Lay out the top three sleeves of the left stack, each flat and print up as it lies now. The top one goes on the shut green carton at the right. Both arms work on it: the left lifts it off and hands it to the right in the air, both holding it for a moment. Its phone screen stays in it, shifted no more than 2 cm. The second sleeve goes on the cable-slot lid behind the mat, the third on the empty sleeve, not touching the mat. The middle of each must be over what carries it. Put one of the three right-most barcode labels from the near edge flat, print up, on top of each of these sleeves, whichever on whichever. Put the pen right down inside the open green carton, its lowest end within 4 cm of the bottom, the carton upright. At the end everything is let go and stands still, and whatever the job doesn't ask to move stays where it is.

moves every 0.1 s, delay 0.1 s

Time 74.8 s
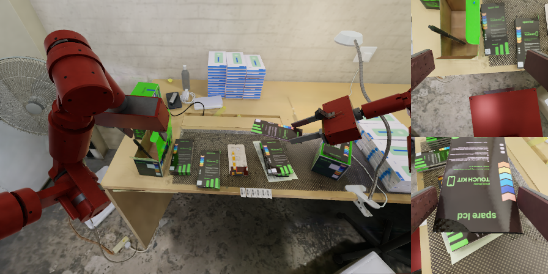C545 R574619374428565525535503594078e627605299 L461598349504591542599501488090e431588310 E500545

B518502519
B518502519
B519502519
B519502519
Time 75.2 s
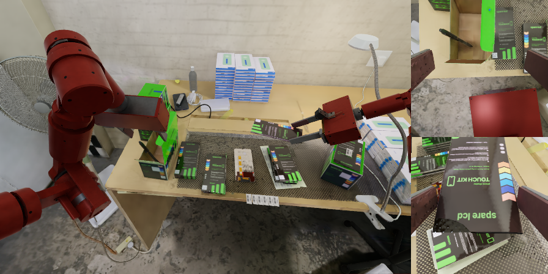C545 R577616375428565525535503594078e630602300 L464595350504591542599501488090e434585311 E500545

B519502519
B518502519
B518502519
B518502518
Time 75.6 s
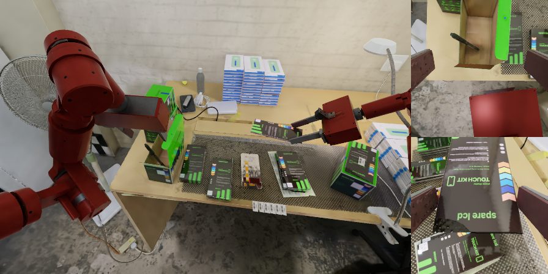C545 R570618374428565524534503594078e624604300 L457597348504591542599501489090e428587309 E500545

B518502519
B518502519
B518501519
B519501519
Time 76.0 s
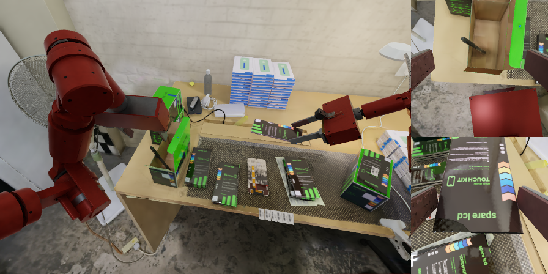C545 R572618371428565526536503593078e625604295 L459597347505591542599501487090e429587308 E500545

B519501519
B519502519
B519502519
B518502519
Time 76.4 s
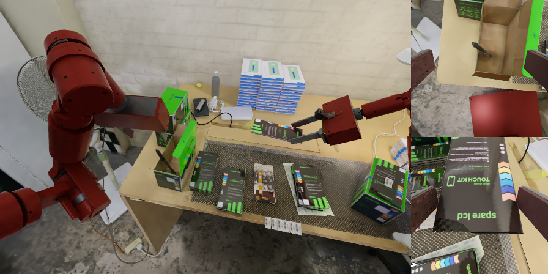C546 R572620371428565525535503594078e625606295 L459599346504591542599501488090e429589307 E500545

B518502519
B518502519
B518502518
B519502518
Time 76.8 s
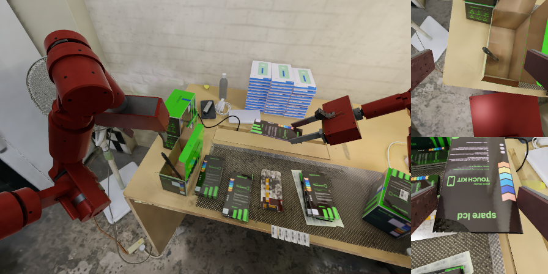C545 R572616372428565525535503594078e625602297 L459595347504591542599501488090e428585308 E500545

B519502519
B519502519
B518502519
B513501513
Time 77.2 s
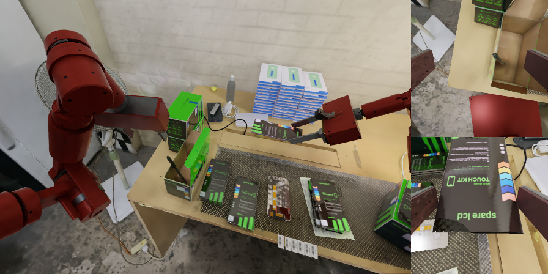C545 R573616373428565525535503594078e626603297 L460595348504591542599501488090e430585309 E500545

B508501508
hold
hold
hold
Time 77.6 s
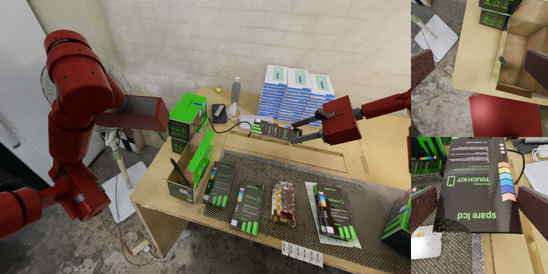C545 R568615372428565525535503594078e621601297 L455594347504591542599501488090e425584308 E500545

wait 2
R504508505
R508516510
R513529517
R517539523
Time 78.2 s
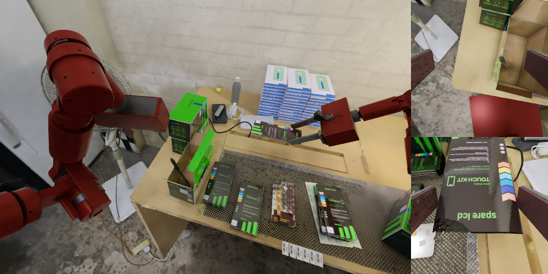C545 R571622377428564525534502594078e621600298 L455594347504591542599501488090e425584308 E500545

R517542523
R516542522
R511533515
R506522509
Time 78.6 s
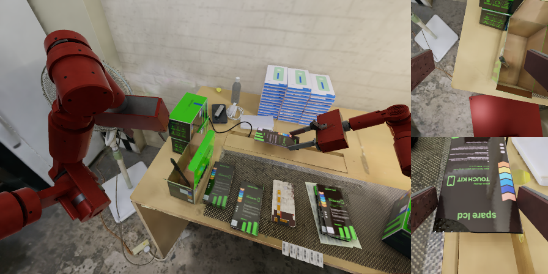C545 R577639385428565525535503594078e620597301 L455594347504591542599501488090e425584308 E500545

R502510504
hold
hold
hold
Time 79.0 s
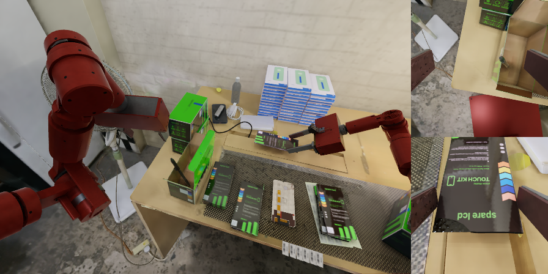C545 R578643387428565525535503594078e619596302 L455594347504591542599501488090e425584308 E500545

R500505500
R500511500
R500514500
R500516499
R500515499
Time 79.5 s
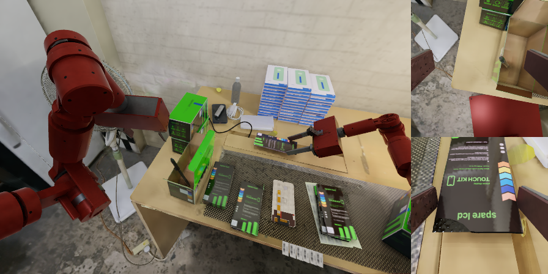C545 R578649387428565525535502594078e619596302 L455594347504591542599501488090e425584308 E500545

R500513500
R500506500
hold
hold
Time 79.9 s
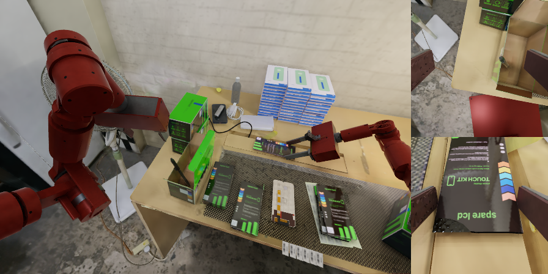C545 R578653386428565525535503594078e618596303 L455594347504591542599501488090e425584308 E500545

hold
hold
R500499500500499500514
R500500500500499500513
R500499501500500500508
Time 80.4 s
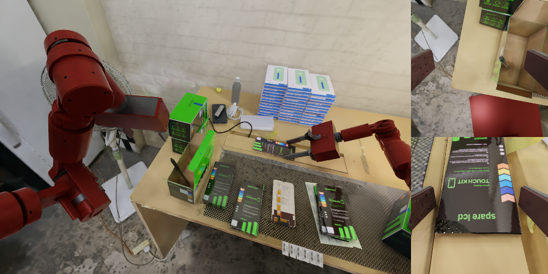C545 R578652387428565525534503594092e618595303 L455594347504591542599501488090e425584308 E500545

hold
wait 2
R500495500
R501491500
R501475498
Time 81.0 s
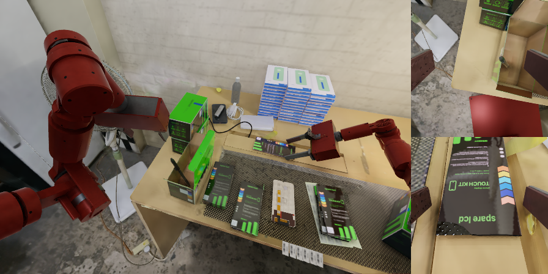C545 R578651387428565524534503594092e619596302 L455594347504591542599501488090e425584308 E500545

R500460496499501500500
R499465498494509503500
R497474500489516506500
R496480501487519507500
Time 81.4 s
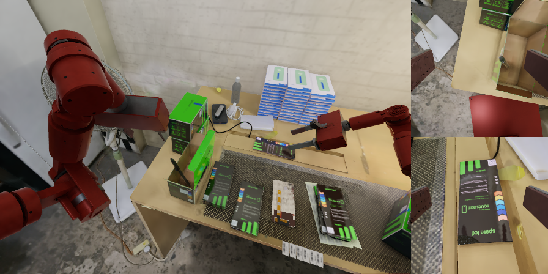C545 R577637386428564527543511590092e620597300 L455594347504591542599501488090e425584308 E500545

R496483503486520508500
R496484503485521508500
R497483503485521508500
R496482502486521508500
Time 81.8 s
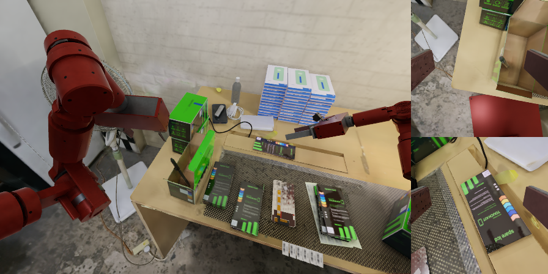C545 R576628387431563536568539562092e620602297 L455594347504591542599501488090e425584308 E500545

R496482503486521508500
R496483503486521508500
R496483503485521508500
R497487502489516506500
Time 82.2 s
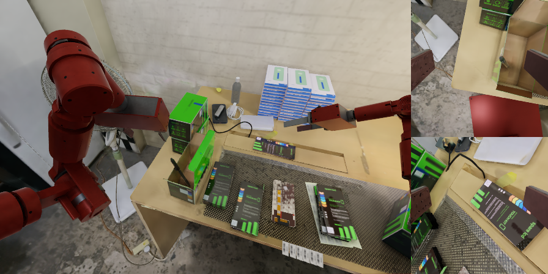C545 R574621388437564544577559525092e618604296 L455594347504591542599501488090e425584308 E500545

R498491501493511504500
R499495501496505502500e492499503
Re494499503
hold
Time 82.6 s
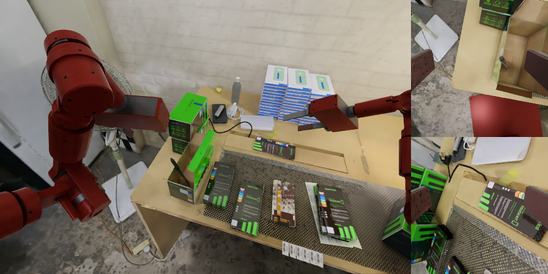C545 R573618389439565546577563514092e615604297 L455594347504591542599501488090e425584308 E500545

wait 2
B496501495
B491501490
B486501486
B483501485
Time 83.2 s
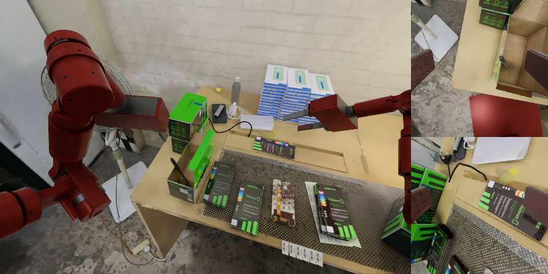C545 R574618387439565546577563513092e616604295 L456594346505591542599501488090e426584308 E500545

B482500484
B482500484
B482500484
B482500484
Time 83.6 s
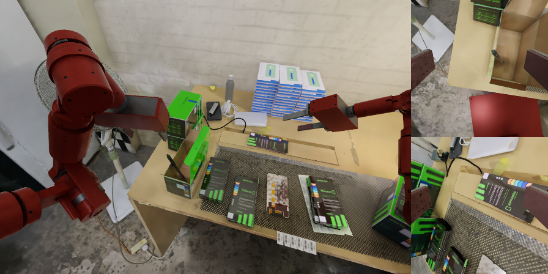C545 R577620390440565547577563512092e617607298 L458596351505591542599501486090e427587313 E500545

B482499483
B482499483
B482499483
B482499483
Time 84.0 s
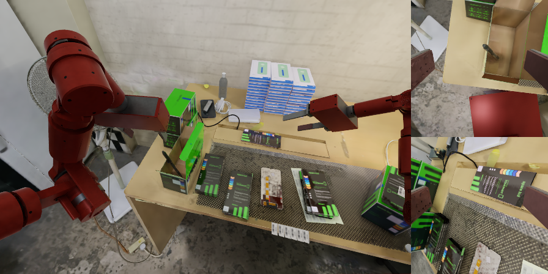C545 R580619384440565547577563512092e620605292 L461595345505591541599501486090e430585307 E500545

B482500484
B482500484
B482500484
B482499483
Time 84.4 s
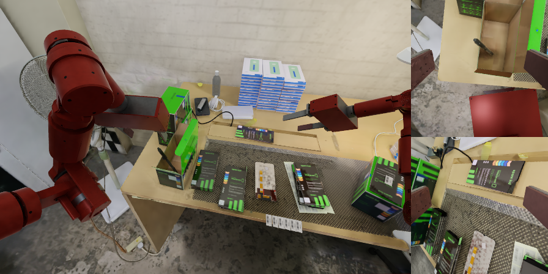C545 R580619389439565546577563513092e621605297 L461595348505591542599501487090e431585310 E500545

B482499483
B482499483
B482499483
B482500484
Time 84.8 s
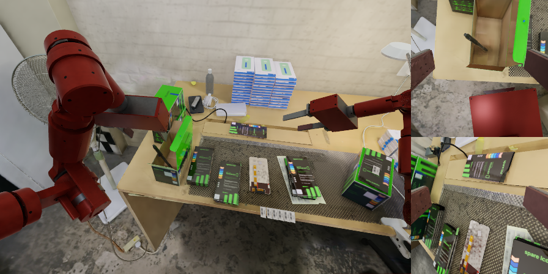C545 R578620386439565546577563514092e620606295 L460596345504591542599501488090e430586307 E500545

B482500484
B482500483
B482499483
B482499483
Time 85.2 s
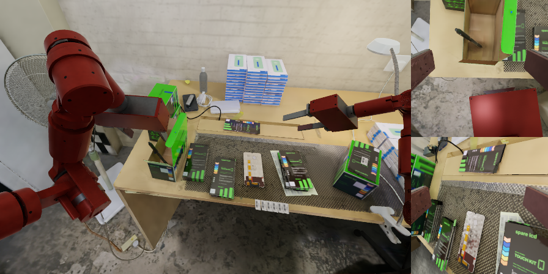C545 R582623387440565547577563512092e621609295 L463599349505591541599501486090e431589311 E500545

B487499488
B492499493
hold
hold
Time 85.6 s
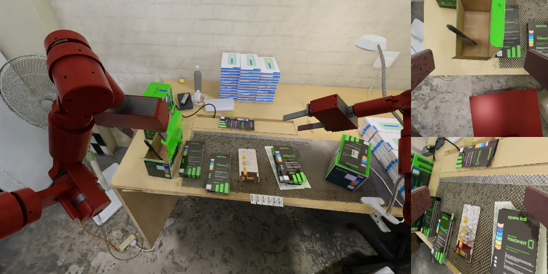C545 R576619388439565546577563514092e618605297 L458595347505591542599501488090e428585309 E500545

hold
hold
R495502494500505503460
R491503488501510506460
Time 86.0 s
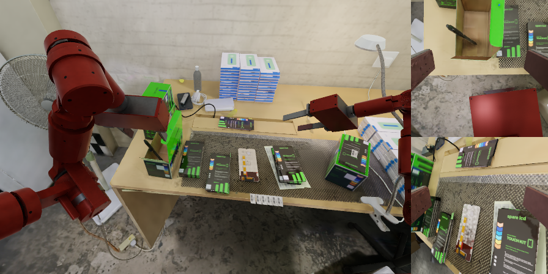C545 R576619388439563548576564511075e616609293 L458595347504591542599501488090e428585309 E500545

R484508477501516510468
R479510470501521513485
R477512467500522513493
R477511467500522514500
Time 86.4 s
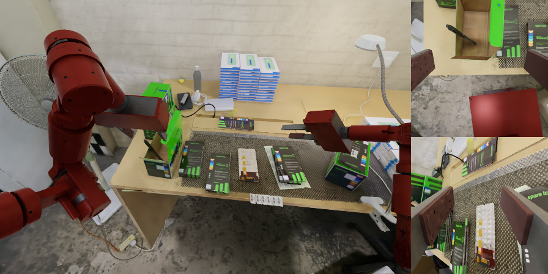C545 R567622376446553566564577491045e608624274 L458595347504591542599501488090e428585309 E500545

R477511467501522514500
R478512467501523514500
R477511467500523514500
R477511467500522514500
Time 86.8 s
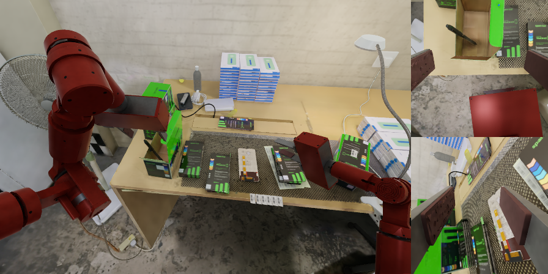C545 R560626364460542581542587475044e591634248 L458595347504591542599501488090e428585309 E500545

R479511466501521513500
R480512465501521513500
R487515464501517511500e471474432
R494517462501513509500e492476440
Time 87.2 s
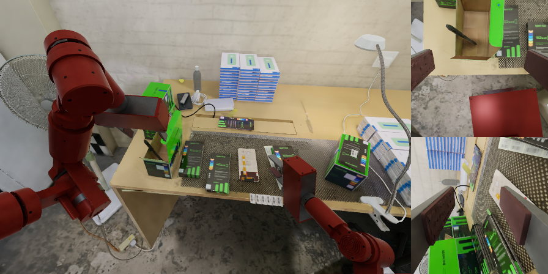C545 R550631348482534592511594467044e568627213 L458595347504591542599501488090e428585309 E500545

R505520460502508505500
R510523458502504504500
R517527457502501502500
R520527456502498500500
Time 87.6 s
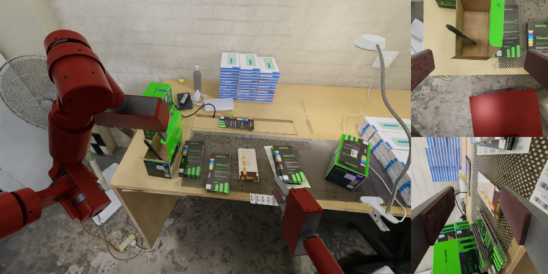C545 R555640330488529595502596471044e575619192 L458595347504591542599501488090e428585309 E500545

R517521466
R511515477501499500500
R505507489
R501501497
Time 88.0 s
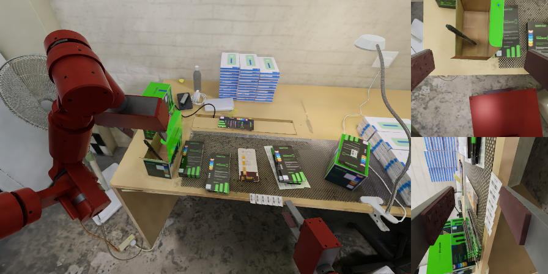C545 R561648320487528595504596472044e590615183 L458595347504591542599501488090e428585309 E500545

hold
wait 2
R501503501504501500500
R502506502508503501500
R503511504513504501500
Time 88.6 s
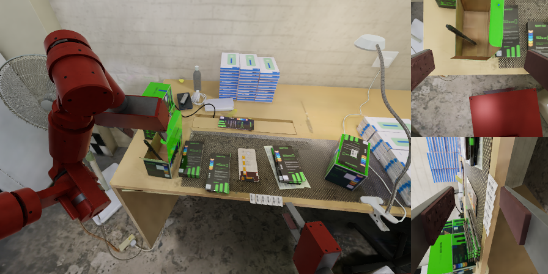C545 R561649320489522597502597478044e591617184 L458595347504591542599501488090e428585309 E500545

R503514506517506501500
R501510509512504501500
R499505513507502501500
R500502514503501500500
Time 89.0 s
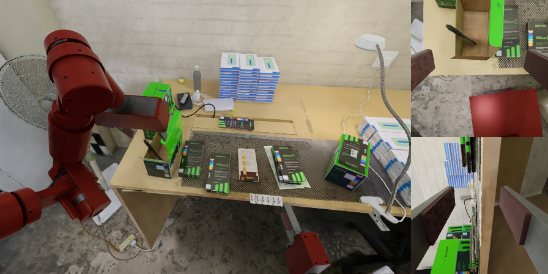C545 R562654324495504600499600496044e590621190 L458595347504591542599501488090e428585309 E500545

R500502514
R500501508
R500499502
hold
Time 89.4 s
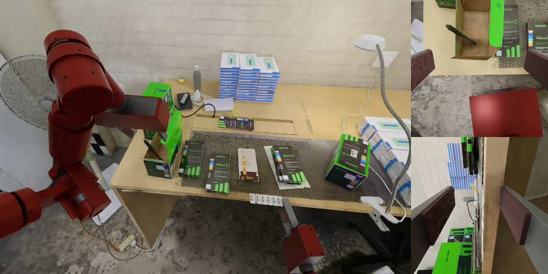C545 R562654328495503600499600496044e590624193 L458595347504591542599501488090e428585309 E500545

hold
hold
R500500500500500500460
R500500500500500500460
R500499500500500500474
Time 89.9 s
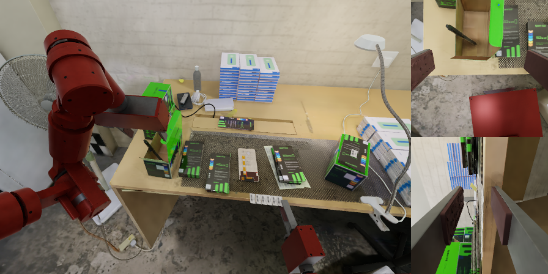C545 R562654328495504600499600496006e590624193 L458595347504591542599501488090e428585309 E500545

R500499500500500500494
hold
hold
hold
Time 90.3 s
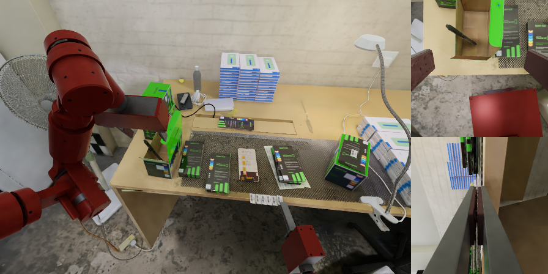C545 R562654328495504600499600496001e589623193 L458595347504591542599501488090e428585309 E500545

R500488500
R500477500
R495466507498500500500
R491457515495499500500
R485464529487497499500
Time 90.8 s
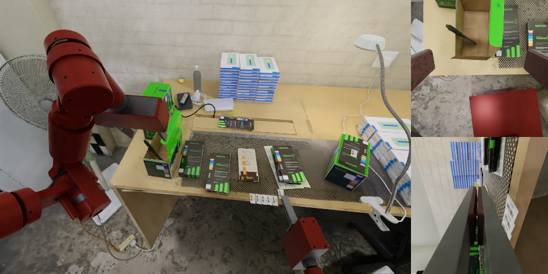C545 R559640331494507600500600493001e581622194 L458595347504591542599501488090e428585309 E500545

R479475540479496498500
R479479545478497499500
R481482547480497499500
R485488549485497500500
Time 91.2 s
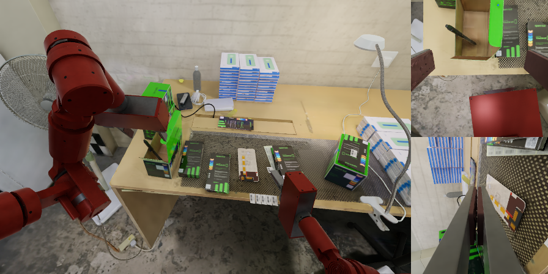C545 R550632349488539591505592461001e561623214 L458595347504591542599501488090e428585309 E500545

R491493552488498499500e501514589
R494500555491498498500
R496502557494498498500
R496505555493498499500e518495570
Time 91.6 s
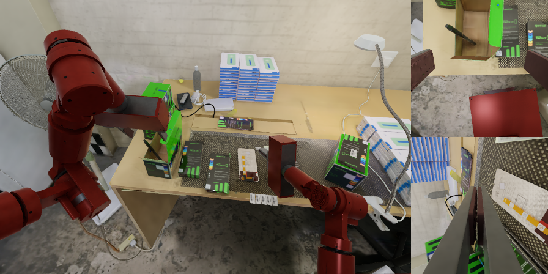C545 R547632370486552584507586449001e557626246 L458595347504591542599501488090e428585309 E500545

R497504556493499499500e527492569
R499504557494499497500
R498504556494498498500
R497505555494498499500e524471561
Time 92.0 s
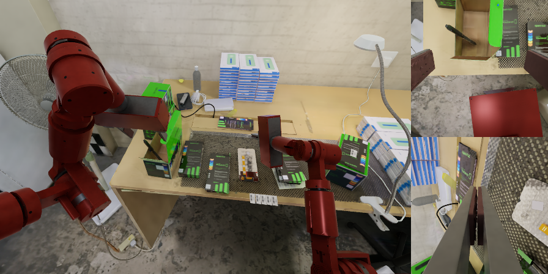C545 R544637396485563576512578438001e565618277 L458595347504591542599501488090e428585309 E500545

R497504556494499499500e527463560
R500505553494499498500
R498505548495498499500
R497508537
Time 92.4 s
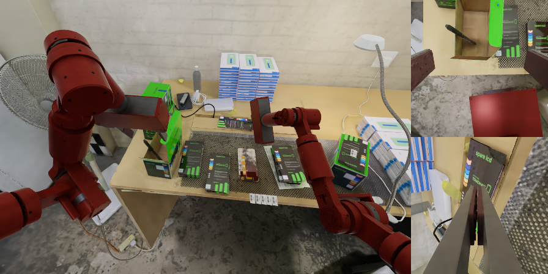C545 R543642419485570569514571431001e572602299 L458595347504591542599501488090e428585309 E500545

R498512527499500500500
R498511516
R499506510
R499503505
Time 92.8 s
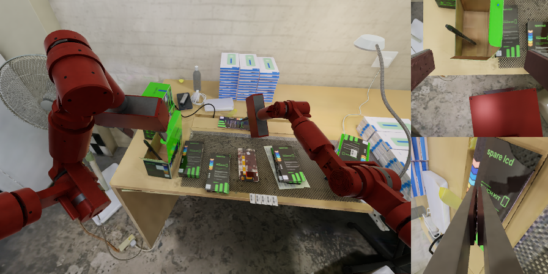C545 R541646426485571569515570431001e574589308 L458595347504591542599501488090e428585309 E500545

hold
hold
hold
hold
